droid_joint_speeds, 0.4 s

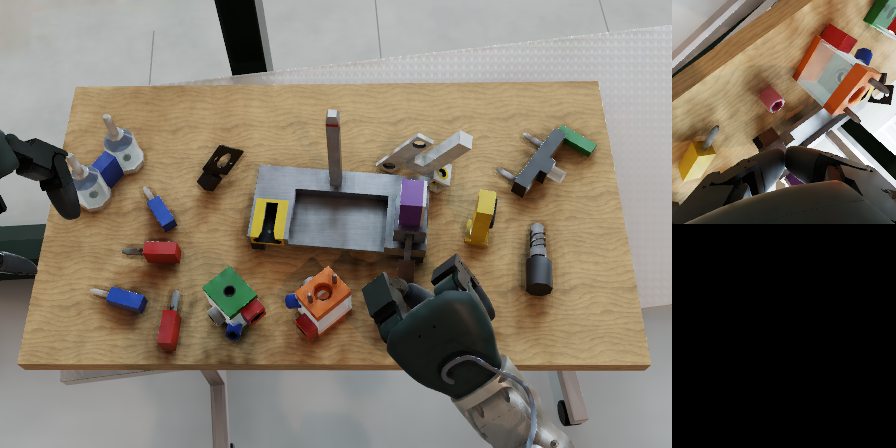R joints 2 -23 28 -21 -104 3 -24, 273 -40 148, 72 26 -65, 23 79 57, 0, tips -23 77 119, -20 82 117, -53 37 50. L joints -33 62 10 19 7 -4 -68, 279 261 248, -34 -59 -73, 92 -37 -13, 50, tips 22 50 121, 23 108 118, 49 35 46. Camera 1 3 803, 46 3 -89, 1 -100 -3

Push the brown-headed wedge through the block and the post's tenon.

[-0.15, -0.15, 0.22, 0.17, 0.15, 0.29, -0.07, 1.00, 0.000, 0.000, 0.000, 0.000, 0.000, 0.000, 0.000, 0.000, 0.000, 0.00, 0.00, 0.00, 0.00, 0.00, 0.00, 0.00, 0.41, 0.000, 0.000, 0.000, 0.000, 0.000, 0.000, 0.000, 0.000, 0.000]
